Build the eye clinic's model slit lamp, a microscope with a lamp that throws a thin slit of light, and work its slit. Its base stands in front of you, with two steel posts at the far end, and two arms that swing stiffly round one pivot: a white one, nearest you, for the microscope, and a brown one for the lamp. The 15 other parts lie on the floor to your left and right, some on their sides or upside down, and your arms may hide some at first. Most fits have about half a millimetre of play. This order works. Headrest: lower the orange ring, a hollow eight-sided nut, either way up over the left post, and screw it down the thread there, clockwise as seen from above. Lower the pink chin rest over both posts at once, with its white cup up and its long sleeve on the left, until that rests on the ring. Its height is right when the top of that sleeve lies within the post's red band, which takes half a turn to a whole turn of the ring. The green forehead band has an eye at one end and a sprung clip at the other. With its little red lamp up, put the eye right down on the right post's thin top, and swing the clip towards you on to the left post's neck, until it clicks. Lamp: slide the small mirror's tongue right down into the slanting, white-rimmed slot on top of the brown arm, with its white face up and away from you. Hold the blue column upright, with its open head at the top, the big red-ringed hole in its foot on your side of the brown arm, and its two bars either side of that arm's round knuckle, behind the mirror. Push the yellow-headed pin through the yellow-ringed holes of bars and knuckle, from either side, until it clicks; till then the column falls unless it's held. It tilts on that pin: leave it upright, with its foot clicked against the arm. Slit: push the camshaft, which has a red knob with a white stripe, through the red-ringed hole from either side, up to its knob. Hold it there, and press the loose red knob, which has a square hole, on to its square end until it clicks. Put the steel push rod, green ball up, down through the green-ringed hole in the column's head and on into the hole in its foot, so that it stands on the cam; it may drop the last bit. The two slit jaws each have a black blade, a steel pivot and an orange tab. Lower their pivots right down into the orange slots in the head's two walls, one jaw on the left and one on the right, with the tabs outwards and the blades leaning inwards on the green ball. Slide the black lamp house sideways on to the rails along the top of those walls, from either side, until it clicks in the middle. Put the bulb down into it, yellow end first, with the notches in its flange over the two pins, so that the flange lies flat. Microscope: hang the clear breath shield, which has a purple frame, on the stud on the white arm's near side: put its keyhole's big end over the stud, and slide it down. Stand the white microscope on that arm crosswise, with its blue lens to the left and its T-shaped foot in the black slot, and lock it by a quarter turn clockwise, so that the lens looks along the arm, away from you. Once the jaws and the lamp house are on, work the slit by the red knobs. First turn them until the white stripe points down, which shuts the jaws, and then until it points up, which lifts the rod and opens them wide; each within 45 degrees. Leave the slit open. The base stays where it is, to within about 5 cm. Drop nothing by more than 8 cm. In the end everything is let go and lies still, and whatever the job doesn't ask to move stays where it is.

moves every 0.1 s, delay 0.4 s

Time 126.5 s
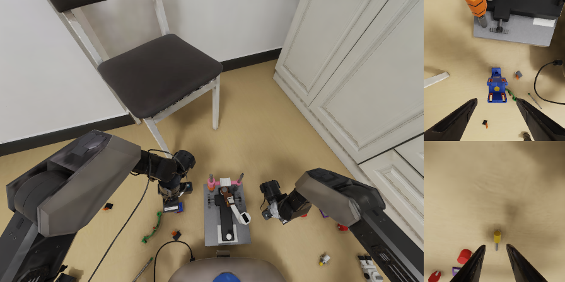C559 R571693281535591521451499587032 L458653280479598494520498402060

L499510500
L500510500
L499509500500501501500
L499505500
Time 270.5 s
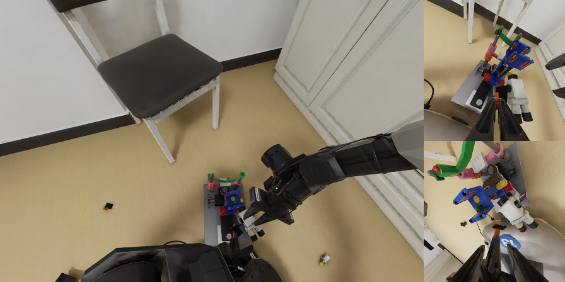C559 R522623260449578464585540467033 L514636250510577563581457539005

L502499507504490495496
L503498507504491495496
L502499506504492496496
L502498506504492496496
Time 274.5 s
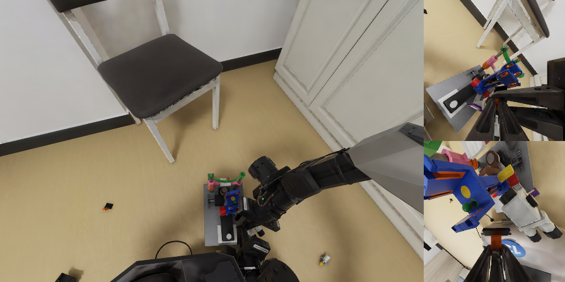C559 R516632256450579463586540468015 L517632257499564577551434556006

hold
L500495497
L500489494
L501487490
L501487490
L501484484
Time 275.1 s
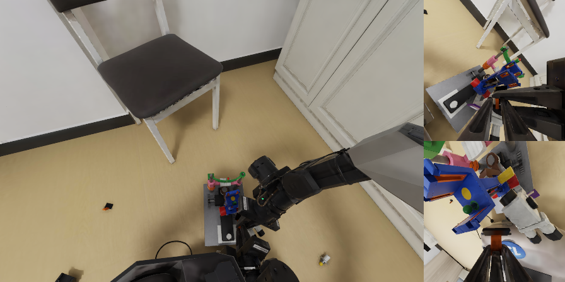C559 R516632257450579464586540468015 L517632257499564577551435556013

L501481478
L494492487497505505500
L486505499494509510500
L478516510493509512500
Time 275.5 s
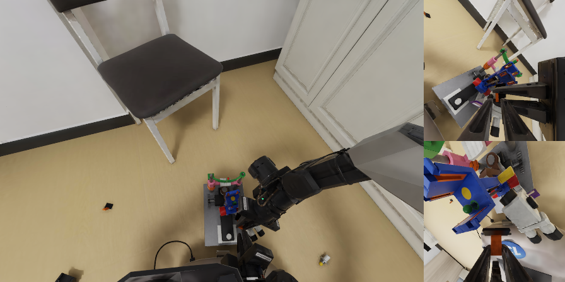C559 R516632257450579464586540468015 L517628252498564576552435556013

L477519514494509512500
L476520514494510512500
L475521513494510512500
L473524510494510513505
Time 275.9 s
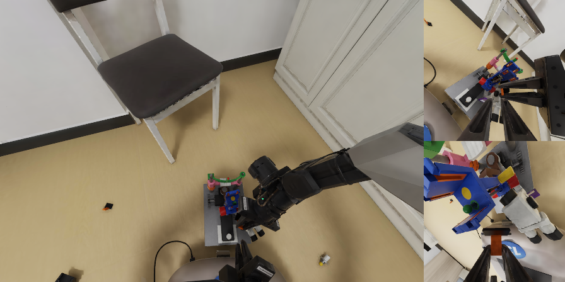C559 R516632257450579464586540468015 L515627248500568573562443554013

L472526508493511513505
L482518504495506507500
L480516505495506507500
L478519507494511509500
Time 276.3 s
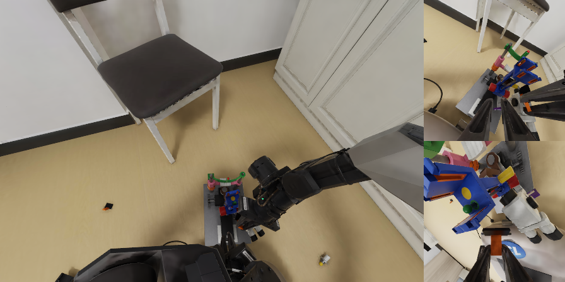C559 R516632257450579464586540468015 L506635252498574567580461546014

L470522509493512511505
L468522509493512511505
L468520507493513510500
L468519506493512509500
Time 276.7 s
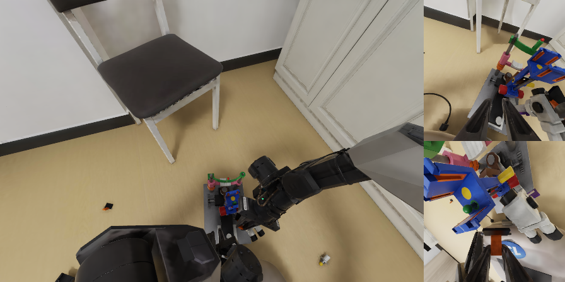C559 R516632257450579464586540468015 L499642255498579561590475536017

L467519506493512509500
L467519506493513508500
L466518506493514508500
L466518505494514508500
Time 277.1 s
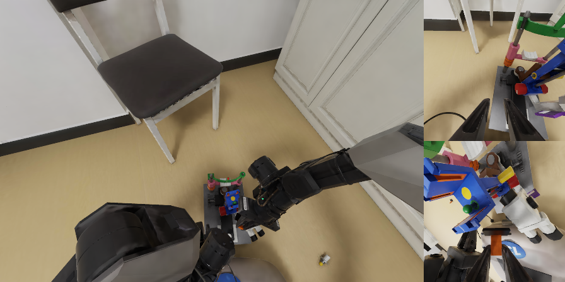C559 R516632257450579464586540468015 L488649258498584554598491518022

L466517506494513507500
L466517505494514507500
L465516506495514507500
L465516506495514506500
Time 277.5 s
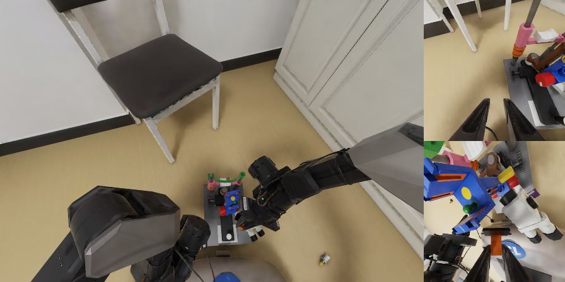C559 R516632257450579464586540468015 L477656260499588547600504495022

L465517506496515506500
L464516508497514505500
L463517505496514505500
L461517504495515506500
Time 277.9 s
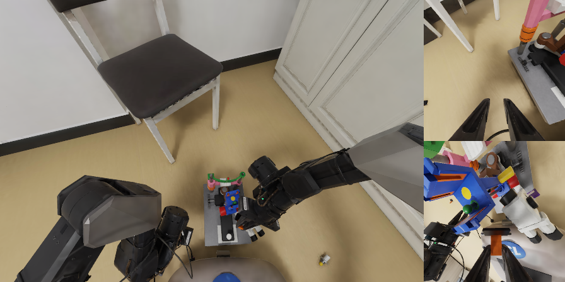C559 R516632257450579464586540468015 L465662263500592540595512471022

L474511502497508503500
L474510503498507503500
L472512505498514503500
L474510504499508503500
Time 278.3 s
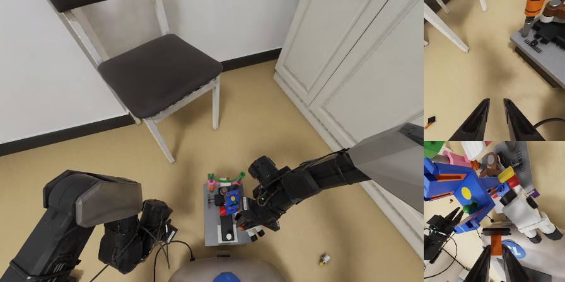C559 R516632257450579464586540468015 L452668265503594535584517448022

L471510504500507503500
L471512504499513502500
L471510504499508502500
L468509504500507503500
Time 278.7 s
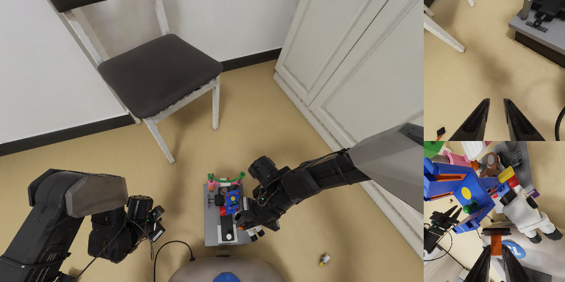C559 R516632257450579464586540468015 L442672267504595532573519435022

L468510504501512503500
L469510503500509503500
L466509502500508503500
L465509503501511503500
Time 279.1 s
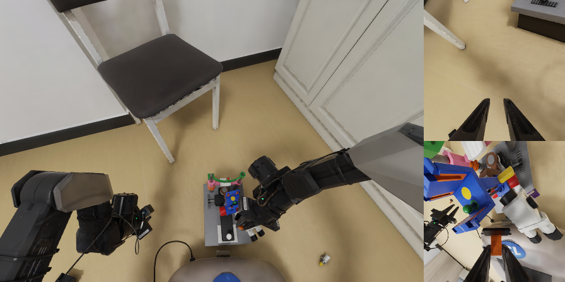C559 R516632257450579464586540468015 L432675269505595531561522424022

L467508503501509503500
L464508501501508503500
L463507501502511503500
L464506500502509503500
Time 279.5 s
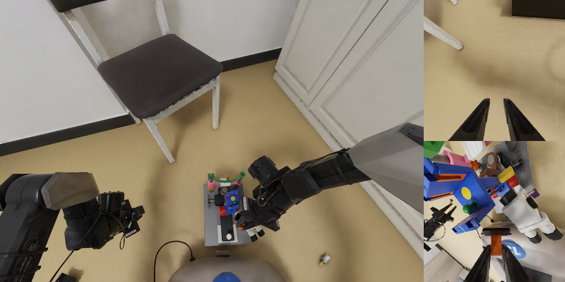C559 R516632257450579464586540468015 L421678271507595532546525415022

L463506498502508504500
L463505498502510504500
L464505497502509503500
L462503496503509504500
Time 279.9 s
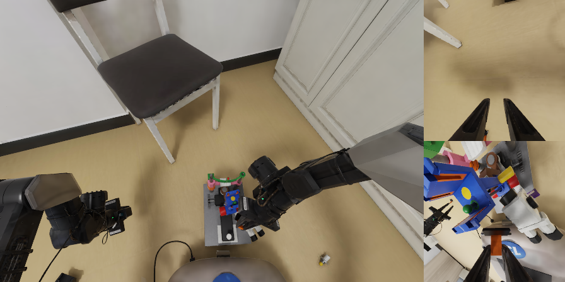C559 R516632257450579464586540468015 L408681273508594533530529409022

L462503495503510504500
L464503494503508504500
L464503494503508504500
L468503493503508504500
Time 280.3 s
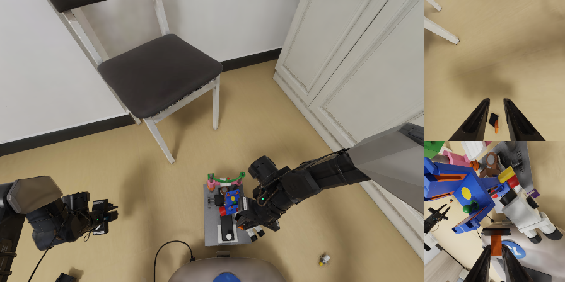C559 R516632257450579464586540468015 L394682273509593536513534407022

L470503493502506503500
L476503493502505502500
L483507496501503502500
L490511498501502501500
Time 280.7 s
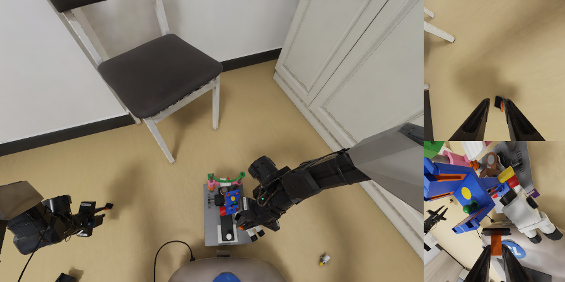C559 R516632257450579464586540468015 L381682272509592539496539408022

L494512499
L496511497500501500500
L497509497
L497509498500501501500
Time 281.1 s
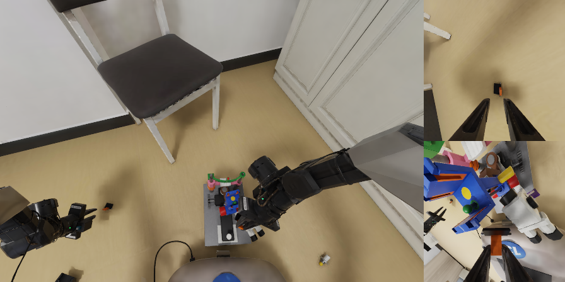C559 R516632257450579464586540468015 L373684271508591541488542410022

L496508499
L496508499500501500500
L498506498
L499503498
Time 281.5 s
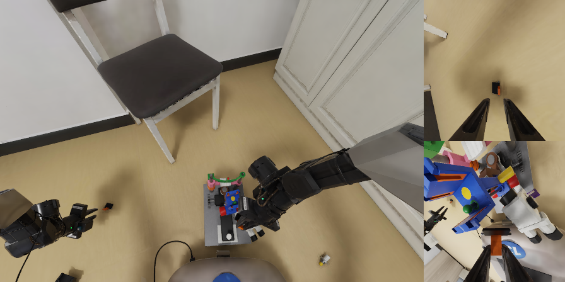C559 R516632257450579464586540468015 L371687272508591542486543411022

L499501497
L499501498
L499501499
L499501499
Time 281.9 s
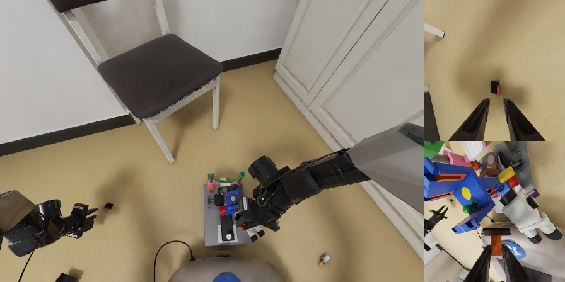C559 R516632257450579464586540468015 L370689272508590542484543411022

hold
hold
hold
hold
hold
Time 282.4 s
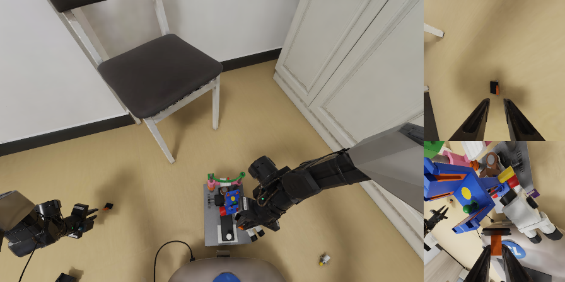C559 R516632257450579464586540468015 L370689272508590542484543411022

L502506503
L504512505
L505516505
L506517504
L504516505
L503516505499500501500
L504516505
L506516505
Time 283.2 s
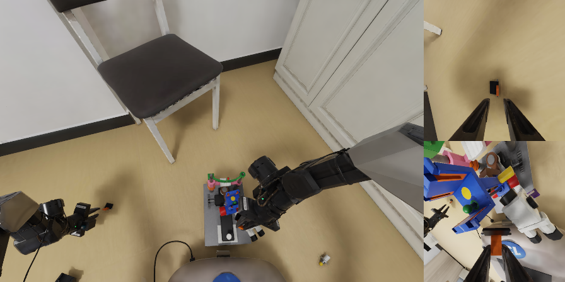C559 R516632257450579464586540468015 L370693273508590542484543411022

L504512503
L502507501
L501503500
hold
